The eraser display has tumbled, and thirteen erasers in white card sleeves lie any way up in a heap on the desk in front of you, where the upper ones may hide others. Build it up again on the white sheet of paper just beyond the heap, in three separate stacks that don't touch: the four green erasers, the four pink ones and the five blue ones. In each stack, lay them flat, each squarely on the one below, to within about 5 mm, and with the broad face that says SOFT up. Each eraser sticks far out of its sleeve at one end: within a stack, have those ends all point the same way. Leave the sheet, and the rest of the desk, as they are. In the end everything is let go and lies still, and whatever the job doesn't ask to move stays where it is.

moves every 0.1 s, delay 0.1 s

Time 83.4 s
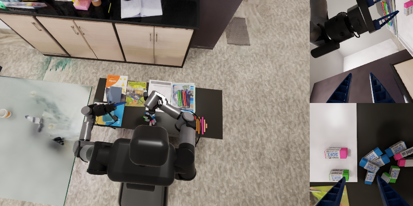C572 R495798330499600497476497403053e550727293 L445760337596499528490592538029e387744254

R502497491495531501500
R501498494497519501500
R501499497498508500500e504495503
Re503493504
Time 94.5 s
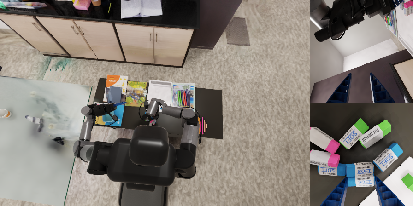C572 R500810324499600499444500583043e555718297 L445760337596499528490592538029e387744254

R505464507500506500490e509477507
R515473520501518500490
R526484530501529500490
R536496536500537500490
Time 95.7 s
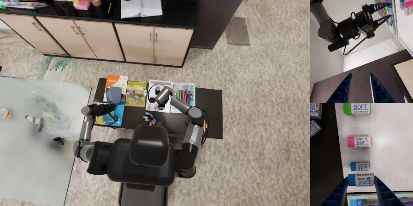C572 R519801342499600500511500599043e561713297 L445760337596499528490592538029e387744254

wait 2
R500504500
R500508500500500499490
R501515500500501498490
R501520499499501498490
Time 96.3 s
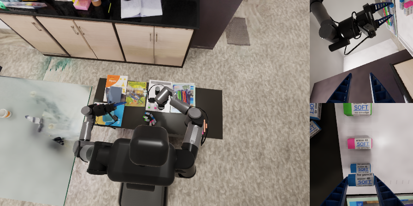C572 R518804342500600500510500599043e559715297 L445760337596499528490592538029e387744254

R502518499
R502513500
R502508500
R501505500
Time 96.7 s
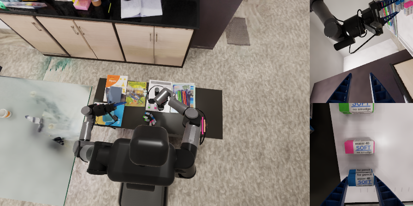C572 R518809342500600499511501599043e557717297 L445760337596499528490592538029e387744254

R501502500
hold
R502501500
R502501500
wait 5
R500500500500500499514
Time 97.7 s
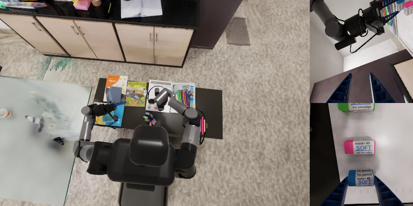C572 R519810342501600499511501599043e556717296 L445760337596499528490592538029e387744254

R500500500500500499512
R499494500500500500508
R500489501
R495479498500505501500
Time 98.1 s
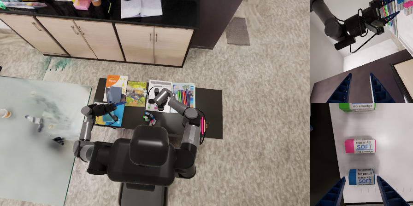C572 R519808341501600499511501599054e557716297 L445760337596499528490592538029e387744254

R491473494500510501500
R477478481500526502500
R467486469500540503500
R475494476499525502500
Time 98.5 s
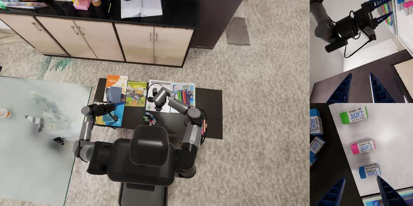C572 R513801336500600499540501592054e559715297 L445760337596499528490592538029e387744254

R475497475498527502475e497515495
R481499482499523502475e497514495
R471500473498527504485
R482499482498523501500
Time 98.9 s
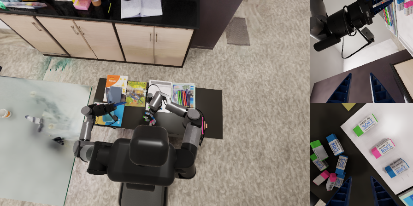C572 R504800327496600498572504569030e558719295 L445760337596499528490592538029e387744254

R482499483498515502500
R486499486499517501500
R489499489499510501500
R495499496
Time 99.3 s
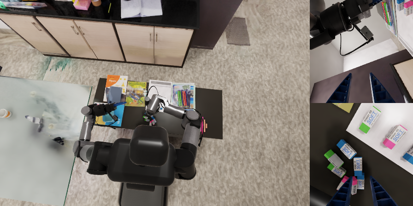C572 R498799321494600498588506548029e557721294 L445760337596499528490592538029e387744254

hold
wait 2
R499506500
R499512500
R499522499
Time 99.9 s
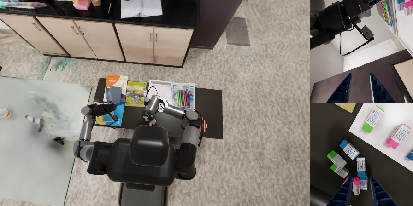C572 R497800321493600498588507547029e556722294 L445760337596499528490592538029e387744254

R499529498500499498500
R499526497
R499519498
R500511499
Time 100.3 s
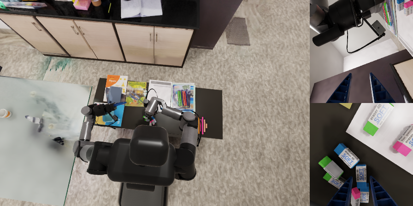C572 R496810321495600498588506547029e553726293 L445760337596499528490592538029e387744254

R501507499
R500503500
hold
hold
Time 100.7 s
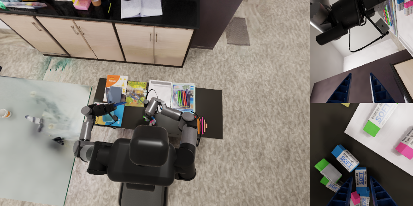C572 R496812321495600498588505547029e553727292 L445760337596499528490592538029e387744254

hold
R501501500500500500480
R501501500500500500480
R501500500500500500489
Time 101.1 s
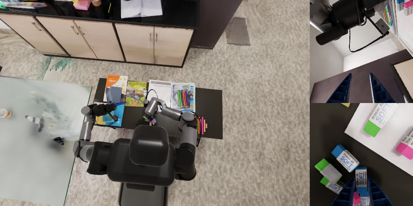C572 R496812321495600498588506547019e553727292 L445760337596499528490592538029e387744254

R501500500500500500493
R501500500500500500493
R500500499500500500493
R500499499
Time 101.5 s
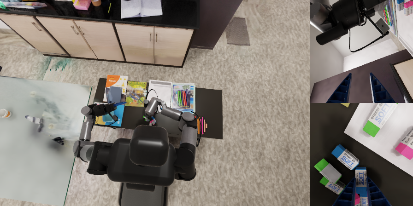C572 R496812321495600498588505547016e553727292 L445760337596499528490592538029e387744254

R500497499
R503488503501503500490
R506480507502506500490
R519475523507516499490
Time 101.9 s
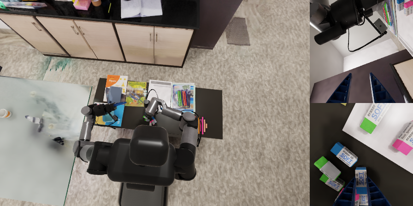C572 R498808321496600499590504544016e556725292 L445760337596499528490592538029e387744254

R531475535511525498490
R540478543513530499504
R542481544514532500500
R533487533511524501490e519502491
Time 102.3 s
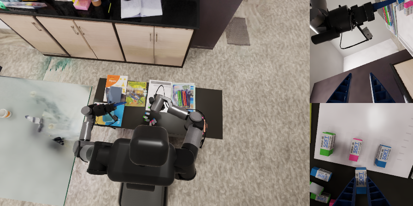C572 R511801334500599515600498509016e563722292 L445760337596499528490592538029e387744254

R520491520507514501490e511505492
R507496508503507502490
R502498503
R499499501500500500504
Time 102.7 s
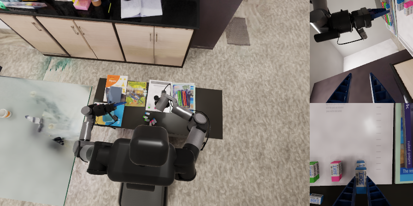C572 R518798342503597523600499490016e568723289 L445760337596499528490592538029e387744254

R499498501
R498498501501500500490
R498499501
hold
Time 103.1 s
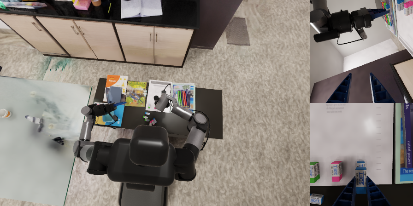C572 R518798342503597523600499490016e568723289 L445760337596499528490592538029e387744254

R500500500500500500504
hold
R500504499500500500490
R500508499
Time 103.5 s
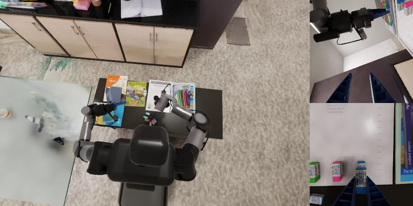C572 R518798342503597523600499490016e568723289 L445760337596499528490592538029e387744254

R500515498499500501490
R500520498499500501504
R501518499
R501514500499499500490
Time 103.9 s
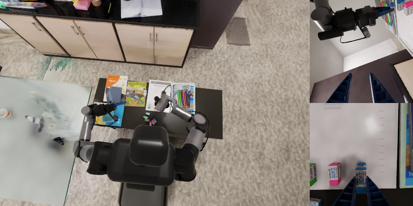C572 R518804342502597523600500490016e567725288 L445760337596499528490592538029e387744254

R500508501
R500504500
R499502499500500500504
hold
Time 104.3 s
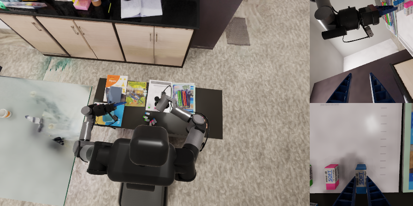C572 R518806342502597522600500491016e566726288 L445760337596499528490592538029e387744254

R500501500500500500490
hold
R500500500500500500504
R500500499500500500514
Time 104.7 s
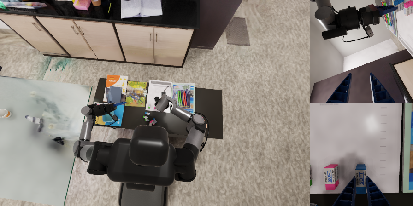C572 R518807342502597522600500491016e566726288 L445760337596499528490592538029e387744254

R500500499500500500514
R500496499500500500510
R500492499
R498483498
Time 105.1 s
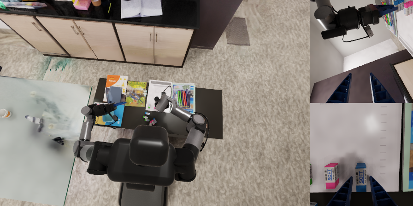C572 R518806341502598522600500491029e567726288 L445760337596499528490592538029e387744254

R495476497
R481480491500503500500
R470486485500506500500
R453496478499506501525
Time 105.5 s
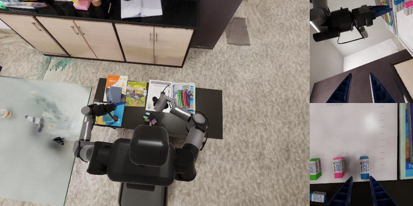C572 R514799338504598521599499486029e565725290 L445760337596499528490592538029e387744254

R446503474498507501525
R446506472497507500515
R451505475498507500500
R465503483499505500500
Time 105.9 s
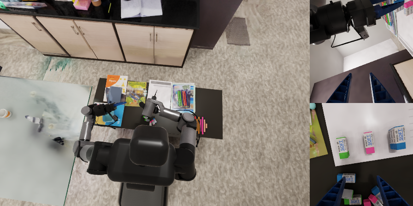C572 R493800328505598518597500475053e550728292 L445760337596499528490592538029e387744254

R477502489499503500500
R491501496
R497500499e498495503
Re501495504
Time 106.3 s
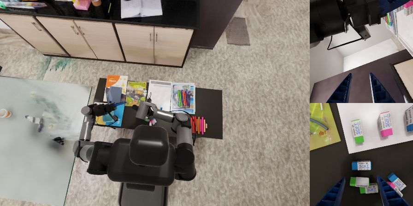C572 R485801324505598517596500472054e542730292 L445760337596499528490592538029e387744254

R502499502
hold
hold
hold
